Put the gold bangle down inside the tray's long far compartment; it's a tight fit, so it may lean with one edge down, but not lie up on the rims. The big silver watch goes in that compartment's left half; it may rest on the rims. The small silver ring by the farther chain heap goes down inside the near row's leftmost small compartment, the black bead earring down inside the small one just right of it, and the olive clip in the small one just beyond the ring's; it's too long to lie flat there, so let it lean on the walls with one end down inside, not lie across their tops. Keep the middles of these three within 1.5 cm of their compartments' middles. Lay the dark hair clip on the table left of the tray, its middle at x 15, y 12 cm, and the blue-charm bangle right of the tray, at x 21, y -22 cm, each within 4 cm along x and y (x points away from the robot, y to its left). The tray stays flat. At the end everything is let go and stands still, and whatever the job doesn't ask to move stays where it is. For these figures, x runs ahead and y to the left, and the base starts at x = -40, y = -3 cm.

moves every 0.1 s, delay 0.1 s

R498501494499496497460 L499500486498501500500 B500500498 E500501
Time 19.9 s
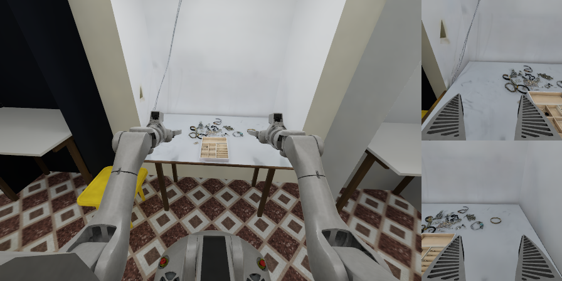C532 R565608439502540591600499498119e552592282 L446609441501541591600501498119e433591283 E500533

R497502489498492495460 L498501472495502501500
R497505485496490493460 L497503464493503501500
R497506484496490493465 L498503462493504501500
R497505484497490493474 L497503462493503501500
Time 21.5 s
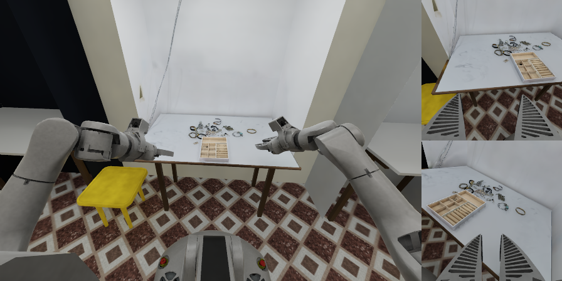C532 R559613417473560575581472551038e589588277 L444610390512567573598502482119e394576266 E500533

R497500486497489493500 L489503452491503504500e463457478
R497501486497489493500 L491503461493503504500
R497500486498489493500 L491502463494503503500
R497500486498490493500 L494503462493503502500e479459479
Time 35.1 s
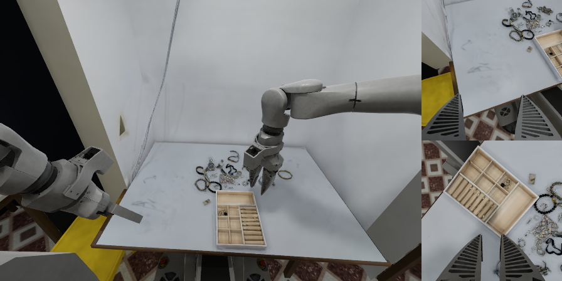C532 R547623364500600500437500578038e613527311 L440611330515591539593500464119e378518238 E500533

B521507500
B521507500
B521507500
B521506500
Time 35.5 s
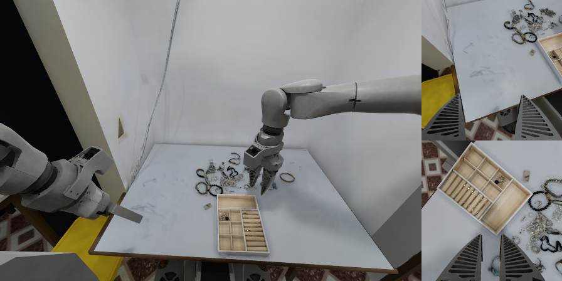C533 R547624355500600500437500578038e612528302 L439612321515591539593500464119e377519229 E500533

B521506499
B521506499
B517505500
B512504500
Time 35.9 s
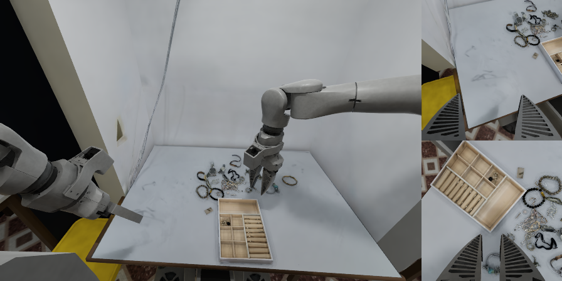C532 R546623361500600500437500578038e611527307 L438610326515591539593500464119e377518233 E500533

B507503500
hold
hold
hold
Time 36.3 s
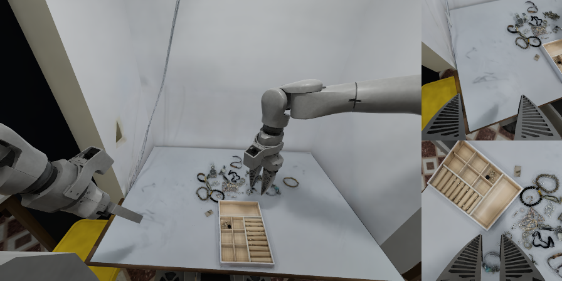C533 R546624359500600500438500579038e610528304 L438611326515591538593500463119e375519234 E500533

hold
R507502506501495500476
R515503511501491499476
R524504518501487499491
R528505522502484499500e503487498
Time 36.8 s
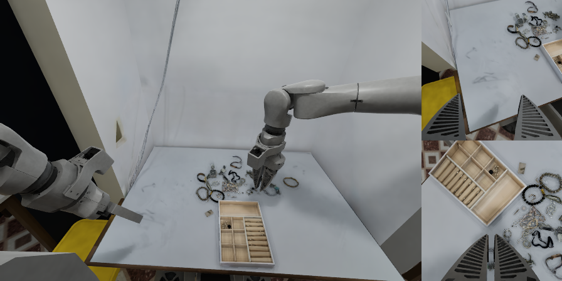C533 R550625362500600501429499570013e611527303 L438611326515591538593500463119e375519234 E500533

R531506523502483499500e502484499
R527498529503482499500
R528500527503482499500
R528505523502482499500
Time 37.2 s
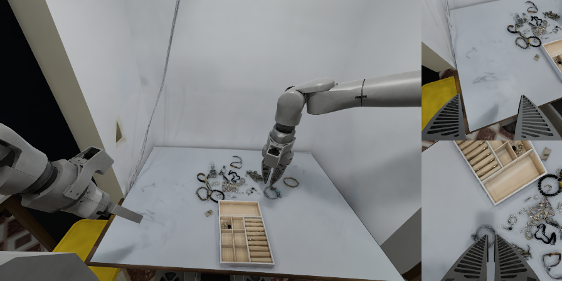C533 R562626372501600504413498550013e611524304 L438611326515591538593500463119e375519234 E500533

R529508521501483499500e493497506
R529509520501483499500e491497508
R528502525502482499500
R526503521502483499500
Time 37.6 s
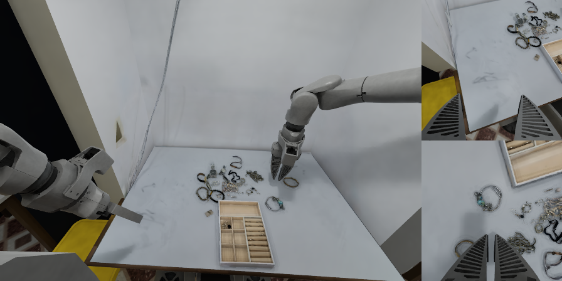C533 R575629381501600507404499527013e608524306 L438611326515591538593500463119e375519234 E500533

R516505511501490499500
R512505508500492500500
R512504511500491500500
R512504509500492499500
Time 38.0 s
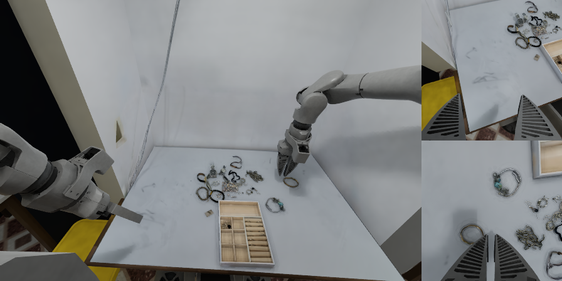C533 R582630387500600508401499512013e604526309 L438611326515591538593500463119e375519234 E500533

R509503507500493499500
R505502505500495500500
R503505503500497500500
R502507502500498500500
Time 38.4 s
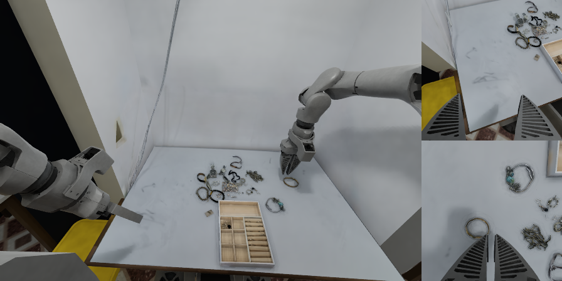C533 R585631389501600509400500505013e601527312 L438611326515591538593500463119e375519234 E500533

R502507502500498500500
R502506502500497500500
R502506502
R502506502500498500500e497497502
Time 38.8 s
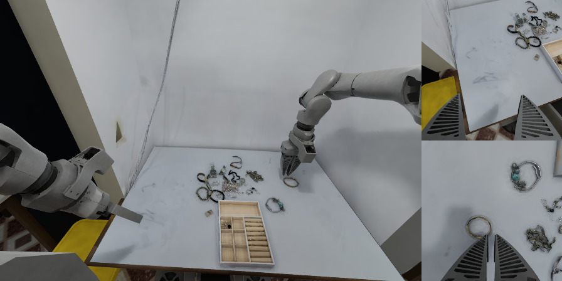C533 R586634390500600509400500502013e599528312 L438611326515591538593500463119e375519234 E500533

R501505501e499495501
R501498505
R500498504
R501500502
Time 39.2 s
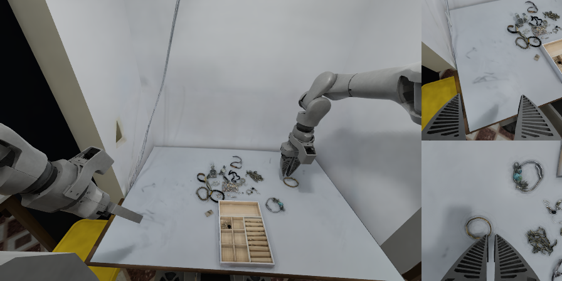C533 R586635390500600508400500500013e599528313 L438611326515591538593500463119e375519234 E500533

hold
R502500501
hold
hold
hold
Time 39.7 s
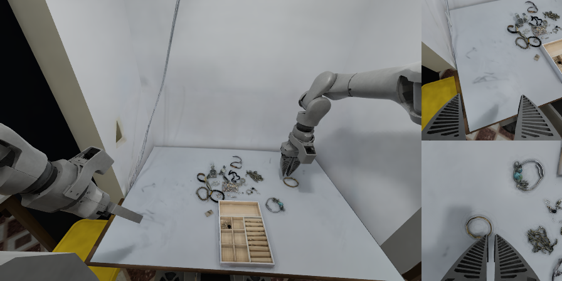C533 R586635390500600509400500500013e599528313 L438611326515591538593500463119e375519234 E500533

hold
R501507497
R501513494
R503514492
R503512494
R503510495
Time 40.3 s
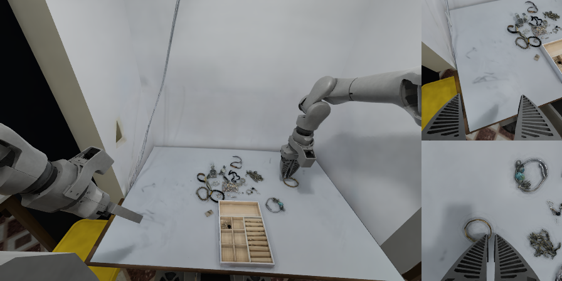C533 R587639389500600509400500500013e600529312 L438611326515591538593500463119e375519234 E500533

R501510495
R501507496
R500507497e501498499
R500508498e500498500
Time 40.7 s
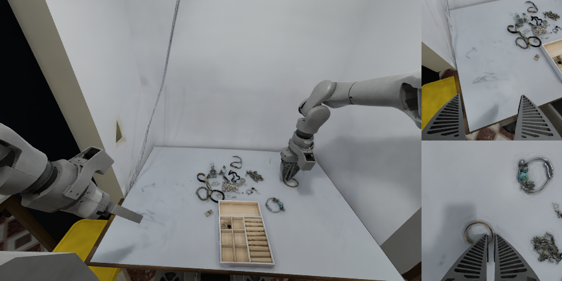C533 R588642387501600508400501500013e601530312 L438611326515591538593500463119e375519234 E500533

R495503502
R496501501
R498501500
R498502499
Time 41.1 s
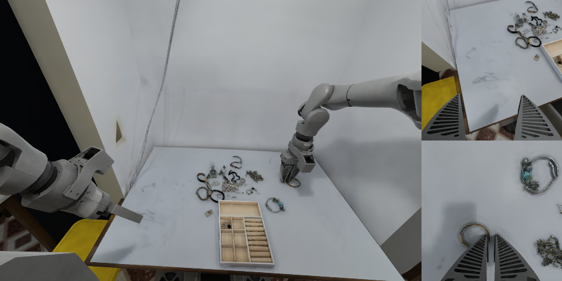C533 R588643388501600509400501500013e600530312 L438611326515591538593500463119e375519234 E500533

R498503499
R499503498
R499502498
R500502498
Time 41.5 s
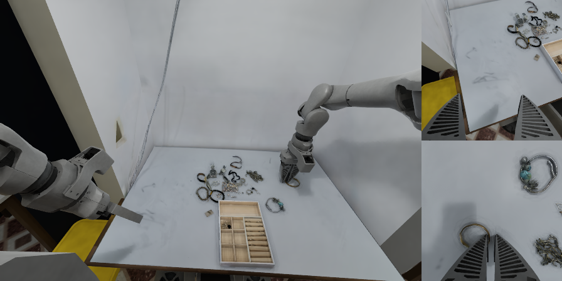C533 R587643388500600509400500500013e600530312 L438611326515591538593500463119e375519234 E500533

R500502498
R500502498
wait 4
R500500500500500500486
R500500499500500500486
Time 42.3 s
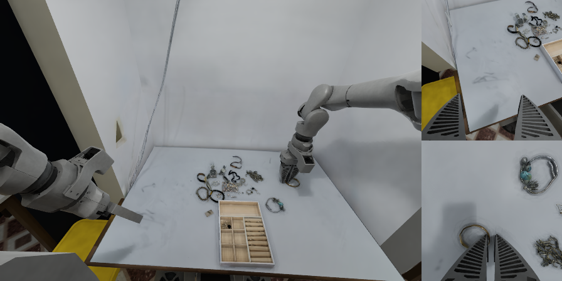C533 R587644388500600509400500500003e600530312 L438611326515591538593500463119e375519234 E500533

hold
hold
hold
hold
